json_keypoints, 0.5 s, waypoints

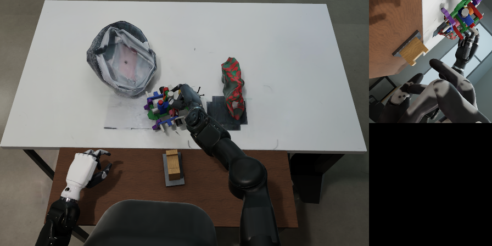R 670 37 140, 35 92 -15, 94 -34 9, 20, tips -74 92 151, -80 134 160, -83 101 130, -110 121 131, -96 103 84. L 427 209 128, 37 -89 -27, 72 10 68, 24, tips 65 98 154, 69 145 159, 74 111 130, 101 133 132, 88 112 84. Camera 28 -40 1102, 49 2 -87, 5 -100 1
{"right": {"points": [628.3, -73.7, 157.8, 651.8, 44.0, 138.5, 689.1, 30.4, 142.1], "thumb": [-73.8, 91.6, 150.9], "index": [-80.3, 134.4, 160.4], "middle": [-82.7, 101.5, 129.6], "ring": [-110.3, 120.9, 130.8], "little": [-96.5, 103.3, 84.4]}, "left": {"points": [382.2, 315.4, 160.4, 442.9, 211.0, 143.4, 411.0, 206.6, 113.2], "thumb": [65.0, 98.4, 154.0], "index": [69.2, 144.9, 159.3], "middle": [73.8, 110.9, 130.1], "ring": [101.2, 132.7, 132.2], "little": [88.4, 111.7, 83.6]}}

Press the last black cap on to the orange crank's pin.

{"right": {"points": [627.6, -74.3, 149.2, 641.6, 47.0, 128.4, 698.6, 26.1, 134.2], "thumb": [-74.2, 87.1, 152.2], "index": [-80.8, 139.1, 161.3], "ring": [-110.3, 120.8, 130.8]}, "left": {"points": [382.1, 315.4, 160.4, 444.9, 211.3, 145.2, 409.1, 206.4, 111.4], "thumb": [65.0, 99.0, 153.8], "index": [69.1, 144.4, 159.2], "middle": [73.7, 110.9, 130.0]}}
